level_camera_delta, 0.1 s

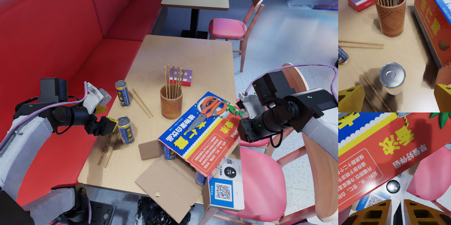R 234 505 348, -12 92 38, 95 0 30, 12. L -204 518 427, 62 60 51, 64 -1 -77, 73. Camera 725, 0 76 65, 100 0 0

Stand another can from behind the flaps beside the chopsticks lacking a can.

done
